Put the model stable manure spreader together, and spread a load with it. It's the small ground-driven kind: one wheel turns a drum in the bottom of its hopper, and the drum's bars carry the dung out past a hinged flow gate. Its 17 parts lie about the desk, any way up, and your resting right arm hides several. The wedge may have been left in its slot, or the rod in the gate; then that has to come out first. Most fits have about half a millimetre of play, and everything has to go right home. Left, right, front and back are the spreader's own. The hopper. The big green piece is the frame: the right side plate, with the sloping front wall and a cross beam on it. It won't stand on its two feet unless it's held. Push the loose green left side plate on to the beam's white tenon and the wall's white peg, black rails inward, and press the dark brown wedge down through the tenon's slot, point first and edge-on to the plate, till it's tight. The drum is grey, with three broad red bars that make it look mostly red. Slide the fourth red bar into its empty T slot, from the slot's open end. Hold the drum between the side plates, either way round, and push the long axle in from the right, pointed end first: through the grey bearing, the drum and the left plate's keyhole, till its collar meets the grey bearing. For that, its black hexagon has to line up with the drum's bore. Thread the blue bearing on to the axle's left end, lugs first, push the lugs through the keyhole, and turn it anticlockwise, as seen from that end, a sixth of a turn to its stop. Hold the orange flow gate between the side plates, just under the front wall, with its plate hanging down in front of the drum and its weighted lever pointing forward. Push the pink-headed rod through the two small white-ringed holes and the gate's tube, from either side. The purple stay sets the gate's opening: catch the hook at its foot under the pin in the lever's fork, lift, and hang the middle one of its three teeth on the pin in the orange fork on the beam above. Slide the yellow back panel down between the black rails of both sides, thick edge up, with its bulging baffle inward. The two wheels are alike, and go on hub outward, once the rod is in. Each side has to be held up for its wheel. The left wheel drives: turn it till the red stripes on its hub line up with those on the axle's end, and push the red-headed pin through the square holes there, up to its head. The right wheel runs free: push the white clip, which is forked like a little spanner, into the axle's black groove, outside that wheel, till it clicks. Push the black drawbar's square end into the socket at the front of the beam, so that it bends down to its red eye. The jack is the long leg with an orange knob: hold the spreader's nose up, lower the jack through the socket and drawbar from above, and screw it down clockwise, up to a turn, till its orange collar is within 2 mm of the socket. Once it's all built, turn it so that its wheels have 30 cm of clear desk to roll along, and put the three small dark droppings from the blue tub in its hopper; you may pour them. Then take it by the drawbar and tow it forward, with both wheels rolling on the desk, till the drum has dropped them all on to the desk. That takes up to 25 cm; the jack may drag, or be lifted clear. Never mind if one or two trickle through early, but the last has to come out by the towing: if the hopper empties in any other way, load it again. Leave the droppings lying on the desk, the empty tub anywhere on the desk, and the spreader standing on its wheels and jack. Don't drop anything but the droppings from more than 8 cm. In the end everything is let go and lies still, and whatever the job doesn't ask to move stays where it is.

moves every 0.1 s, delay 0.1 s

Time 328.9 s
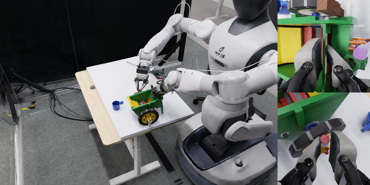C539 R504716515477556420404498527011e571646614 L523709500453577544588536531005e591627411

R498495498
R498496498
R498496498
R498496498
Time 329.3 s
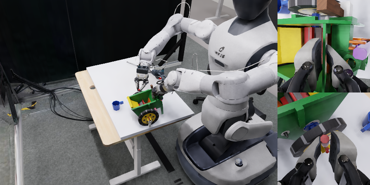C539 R504716516477556420404498527011e571646614 L523709499453577543588536531005e591627411

R498496498
R498495498
R499496498
R499496498
